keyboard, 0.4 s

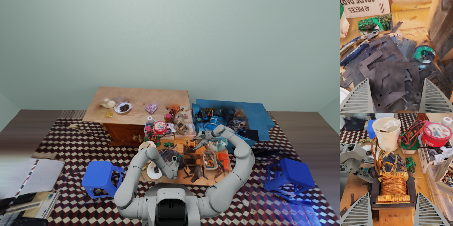R 256 1186 610, -57 82 3, 8 3 100, 100. L 58 1420 515, 3 85 53, 99 6 -15, 113. Camera 1460, 1 76 65, 100 -2 0

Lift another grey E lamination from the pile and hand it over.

R> z20 L> w1 x11
